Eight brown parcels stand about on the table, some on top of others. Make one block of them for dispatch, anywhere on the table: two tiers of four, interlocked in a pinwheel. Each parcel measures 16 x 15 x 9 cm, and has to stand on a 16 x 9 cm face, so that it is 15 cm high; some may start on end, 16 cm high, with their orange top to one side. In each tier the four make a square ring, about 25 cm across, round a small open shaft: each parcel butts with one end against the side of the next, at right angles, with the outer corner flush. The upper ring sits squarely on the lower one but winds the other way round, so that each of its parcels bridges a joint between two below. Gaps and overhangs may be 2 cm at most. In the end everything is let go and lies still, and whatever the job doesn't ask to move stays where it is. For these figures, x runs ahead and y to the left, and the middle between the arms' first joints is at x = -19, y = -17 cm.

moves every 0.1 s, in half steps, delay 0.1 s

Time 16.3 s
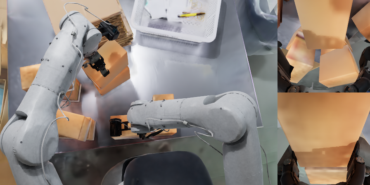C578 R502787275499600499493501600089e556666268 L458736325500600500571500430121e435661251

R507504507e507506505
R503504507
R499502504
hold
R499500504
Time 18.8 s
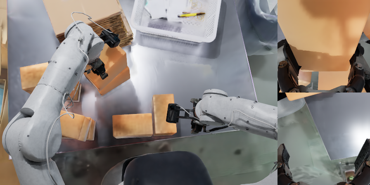C578 R557768281495600501516500599120e609653248 L458748324499600499571500430088e436664253

R574508508497508504500e564530459 L502450511
R536504503 L501470508
R512500500 L503484507
L503490507
R501502496 L503490507
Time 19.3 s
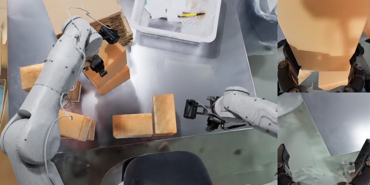C578 R569769283493600501520500598120e621658241 L458742325499600499571500430088e436661252

R501502494 L503490505
R501502494 L503490505
R501502496 L501492504
hold
hold
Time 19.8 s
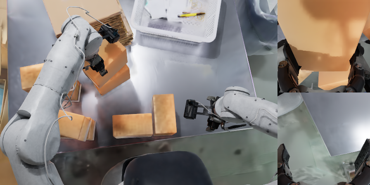C578 R569769283493600501520501598120e622659239 L458741325500600500571500430088e438661252

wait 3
R526502505 L527500495
R551504509502502502500 L555500490
R582506521504506503500 L593504483500512498490
R597506524502506502500 L614504478500522498490
R597506524502506502500 L624512476500530498490
R591504525504504503500e539534454 L624520478500532498490
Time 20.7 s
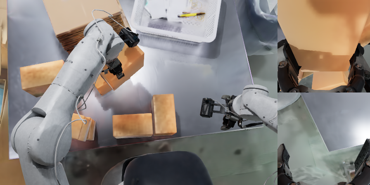C578 R589772286492600500521502598120e630663232 L481741322501600502562500422088e446661253

R574502520e529528467 L613542480500538498490
R556502518 L605560485500544498490
R528500511 L567588492498546500490
R511498506 L539608499498548502490
R501498504 L514622499497544504490e511588528
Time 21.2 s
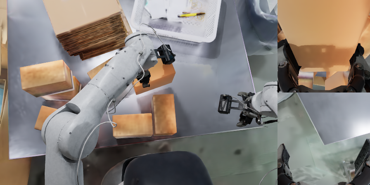C578 R601772288491600501522501598120e635667226 L502755320503600502530501405088e458668256

R501498504 L511626496498542502490e504596525
R501498504 L514614488494524497490
R501498504 L511600484494508497490
L502574488
L498554489
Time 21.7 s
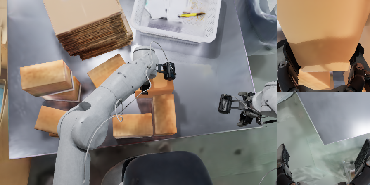C578 R601772288491600501522501598120e635667226 L504784319502600500505500400088e461687261

L499528494e491528502
L501512496e489518502
L505504495
L503502496
L501502496
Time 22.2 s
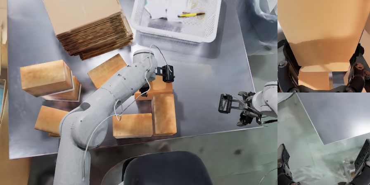C578 R601772289491600502522501598120e635667226 L504787319502600500506500400088e460691261

L501502496
L501502496
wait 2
L500502498500500500517
L500502498500500500517
L498476500500500502513
L496452501
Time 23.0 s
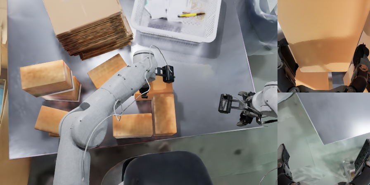C578 R601772289491600502522501598120e635667226 L504786318502600499506499400104e458689261

L482438507502498500500
L468438508502494500500e457470500
L430456516502482502516e439482499
L407474517500470502516
L378488520497458504510
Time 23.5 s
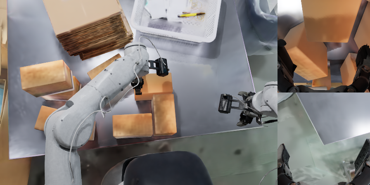C578 R601772289491600502522501598120e635667226 L494774321501600500515500401114e450684261

L368494522500454502500
L368502522500456502500e423510488
L377504518500460500500e431516487
L410506512500472498500
L429504511500482500500
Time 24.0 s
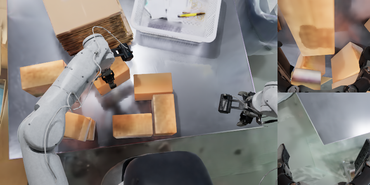C578 R601772289491600502522501598120e635667226 L461772326500600501552500415120e433684258

L465504504500492500500
L484504499
L498504498
hold
hold
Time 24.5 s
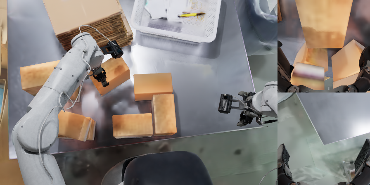C578 R601772289491600502522501598120e635667226 L456772327501600501555500417120e430685257

L498524500
L500546498
L501562496498498500494
L498568498498498500494
L498554498500500502488
L499538496498500502491
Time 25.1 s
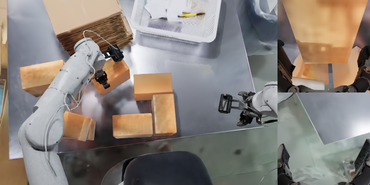C578 R601772289491600502522501598120e635667226 L456784327501600501555500417113e432690258

L500516498500500500460
L498506500500500500460
L498500500500500500472
L498500500500498500476
L498492500500498500477
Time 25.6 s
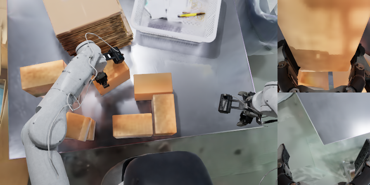C578 R601772289491600502522501598120e635667226 L457788327500600501555500417090e432692259

L498486500500500500477
L498466502500500500477
L501448504
L502446509e485482493
L505454507e487486495
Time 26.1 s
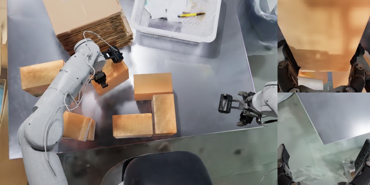C578 R601772289491600502522500598120e635667226 L456782326499600499555500417090e431689258

L507474505
L505486505
L503492505
L503492505
L503492505
L503492505
L501494504
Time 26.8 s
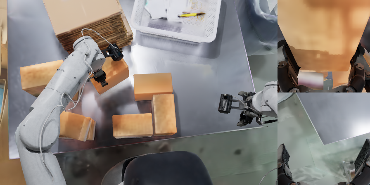C578 R601772289491600502522500598120e635667226 L456778326500600500556500417090e429688257

L502496502
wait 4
L510488477498484502490
L522478455497466504490
L540480438497452504490
L549486432495442503490
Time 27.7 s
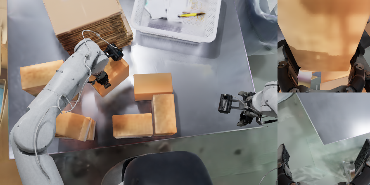C578 R601772289491600502522500598120e635667226 L459775321498600499571501429090e427685256

L551498432496440501490
L552506438500438500490
L556514439502436498490
L562518438502436498490
L562538440502452498490
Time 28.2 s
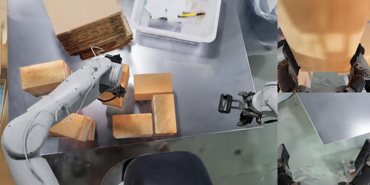C578 R601772289491600502522500598120e635667226 L472775305499600499599501485090e423683254

L560554442502466498490
L538558460500484498490
L520556479
L509534496
L505512497
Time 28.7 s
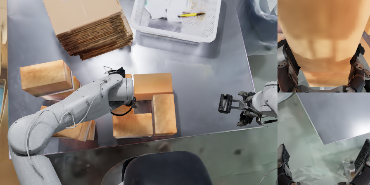C578 R601772289491600502522500598120e635667226 L482787297500600500600500506089e422693255

L502504498
L502504498
L502504498
L503504496
L501504496
L500504498
hold
L500502498500500500516
L500502498500500500516
L498476498498500500512
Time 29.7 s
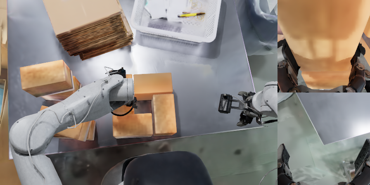C578 R601772289491600502522500598120e635667226 L482787297500600501600500506102e422691255

L494450497e498452498
L474412507502518502500e494414489
L453390514503536507500
L431380520504550509516
L417382521504560509516
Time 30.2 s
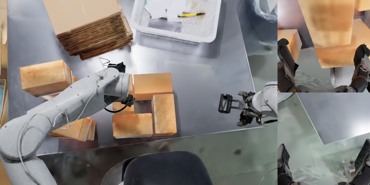C578 R601772289491600502522500598120e635667226 L475766298499600500598501480110e420676250

L407388521506560511510
L405392521508560512500
L399400520506558509500
L392408521507554507500
L378438524509544506500
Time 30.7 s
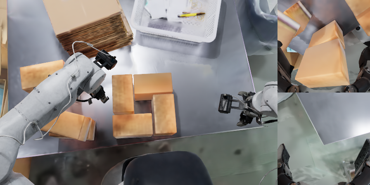C578 R601772289491600502522500598120e635667226 L450739303492599508570511429119e410662238

L366462530509536506500
L360488531505528505500e459506458
L364500534506520503500e467512468
L366510532502514500500
L376516532500510498500
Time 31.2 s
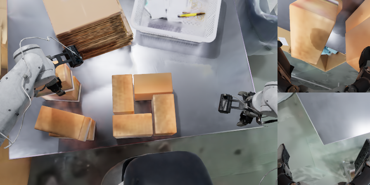C578 R601772289491600502522500598120e635667226 L417735313492598516546518413119e400663228

L402518525500504500500
L426514517500502500500
L462508507
L486504501
hold
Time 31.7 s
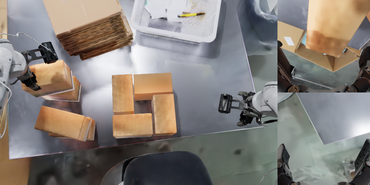C578 R601772289491600502522500598120e635667226 L401737316492598517543518412119e397668228

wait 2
L500522500
L500542500
L501558496
L501562496
L501548496
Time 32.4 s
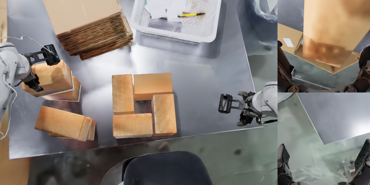C578 R601772289491600502522500598120e635667226 L401745317492598517543519412119e397671229

L501532496
L501514496492486497500
L501504494487472494500
L499500492484454489493
L501502482479440484493
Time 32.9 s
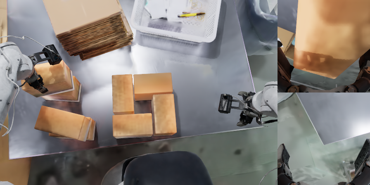C578 R601772289491600502522500598120e635667226 L403750316496600508561509421119e399672233

L500506480484436489494
L502510480492438497500
L503512482496456499500
L505512483496472499500
L505512487496486499507
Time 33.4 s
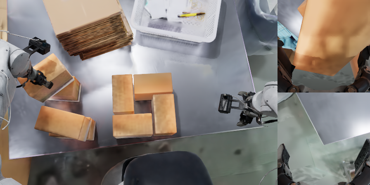C578 R601772289491600502522500598120e635667226 L403749314500600503589502455116e401672235

L504510489
L504510491
L504508491
L503508492
L503508492
L503508492
L503508492
L501510492496528499509
L498510491496558499500
L495508493498556500490
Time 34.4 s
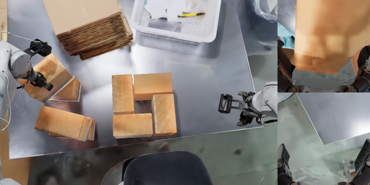C578 R601772289491600502522500598120e635667226 L403750312500600501583501445115e401672235

L495504495500544500490
L498502498500522498460
L500500498500504498460
L502502498498500500473e509486504
L502500498498500500475e511482504
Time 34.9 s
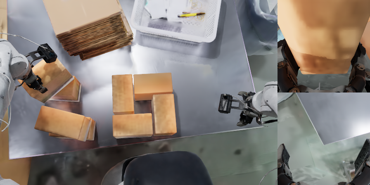C578 R601772289491600502522500598120e635667226 L402751312500600501567500426092e400672234

L500492498500500500476
L500486498500500500476
L500468498500500500477
L502450502
L501448506
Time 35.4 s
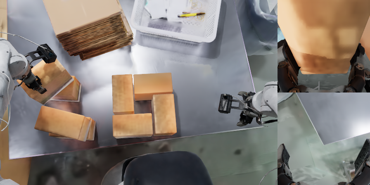C578 R601772289491600502522500598120e635667226 L402747310500600499567499425090e402669234

L501454508
L501470508e514474501
L501484508e514478503
L495490503
L497492504
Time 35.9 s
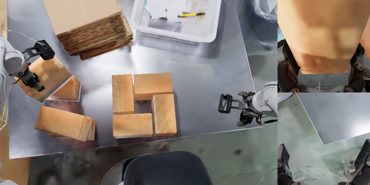C578 R601772289491600502522500598120e635667226 L402742311500600499567499425090e403666234

L499492504
L499492504
L499494504
L500496502
hold
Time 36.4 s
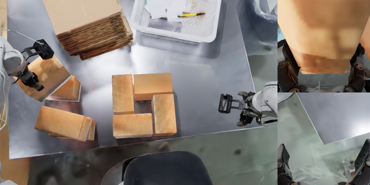C578 R601772289491600502522500598120e635667226 L402741311500600500567500426090e403665234

hold
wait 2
L532500494500504500490
L561500487500508500490
L597500479500514500490
L616498477500518500490
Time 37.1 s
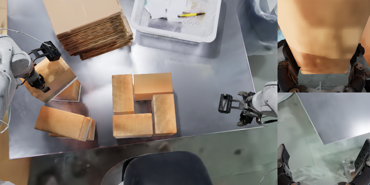C578 R601772289491600502522500598120e635667226 L412741309500600500564500423090e405662233

L633496474500522500490
L633496472500524500490
L632498467498528500490
L630500467500528500490
L629502463500528500490
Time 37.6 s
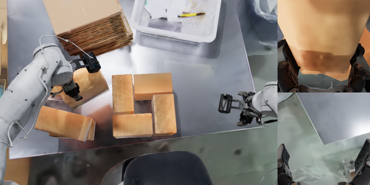C578 R601772289491600502522500598120e635667226 L443741303500600500549500413090e410657235

L628504458500530500490
L626506454500530500490
L625506450500530500490
L624506448500530500490
L622508445500528500490
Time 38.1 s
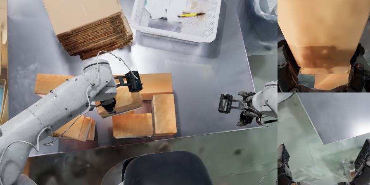C578 R601772289491600502522500598120e635667226 L475742292500600500525500403089e422653240

L620510443500524500490
L619512441498524500490
L604516446498518500490
L588522453500510500490
L552532473e534524525
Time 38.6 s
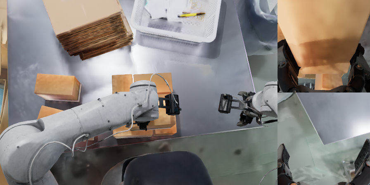C578 R601772289491600502522500598120e635667226 L506746277500600500506500400089e439652246

L525540486e514532525
L505526493
L503510494
L501504496
L501504496
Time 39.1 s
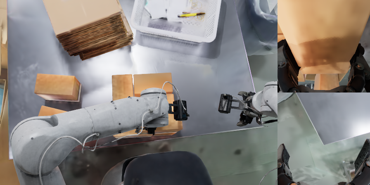C578 R601772289491600502522500598120e635667226 L509750276500600500506500400089e443654249

L501504496
L501502496
L500502498
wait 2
L498500498498500500516
L498500498500500500516
L496478499500500500512
L492456501
L459442503
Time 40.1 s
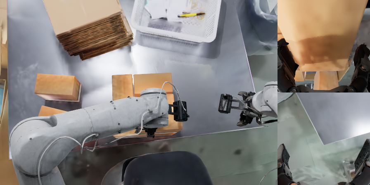C578 R601772289491600502522500598120e635667226 L508747275500600499505499400103e438653247

L426438503504500501500
L394458501506500501517
L376480498506500499517
L365492493506500501510
L367492492506500501500
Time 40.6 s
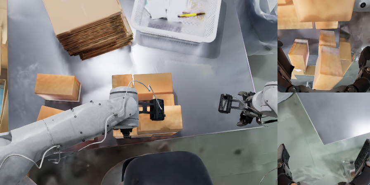C578 R601772289491600502522500598120e635667226 L482737275500600504504504400120e418651234

L369494492506500499500
L369496494508500499500
L369500492506498499500
L370500490506498499500
L379502492
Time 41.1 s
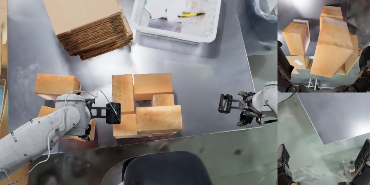C578 R601772289491600502522500598120e635667226 L451736274500599510502510401120e396659216

L391504494504500499500
L415506497
L436506496
L465502500
L487500502
